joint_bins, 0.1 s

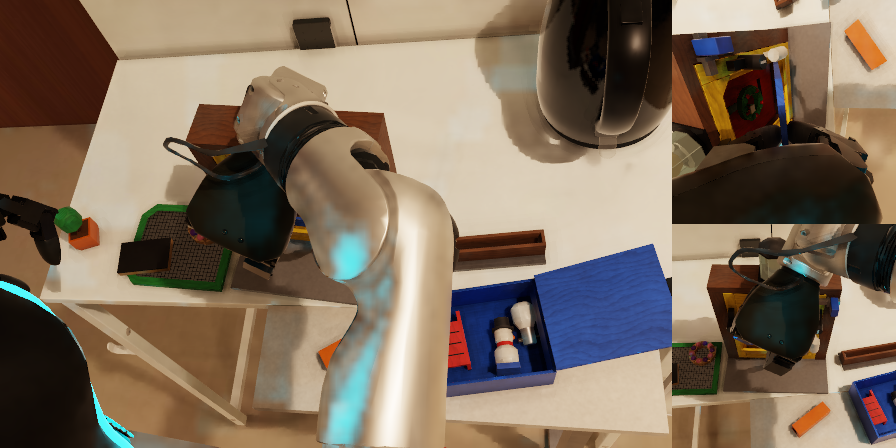R joints -106 -17 105 39 -97 -41 -88, 296 37 165, 41 9 -91, -91 9 -40, 5, tips -29 79 123, -24 91 119, -56 44 54. L joints -25 117 -62 -5 -25 -32 5, 211 268 169, -15 -32 -94, 92 -40 -1, 28, tips 7 67 131, 3 101 134, 43 41 59. Camera 22 -196 708, 44 27 -86, 21 -96 -20

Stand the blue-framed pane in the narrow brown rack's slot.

124 122 129 114 135 128 138 0 128 128 128 128 128 128 128 128 128 128 128 128 128 128 128 128 87 128 128 128 128 128 128 128 128 128
